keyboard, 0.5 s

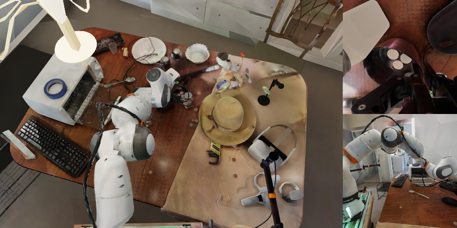R -1 1213 743, 27 92 28, -96 26 8, 14. Camera 1251, -1 89 45, 100 1 0

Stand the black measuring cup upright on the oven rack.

> x14
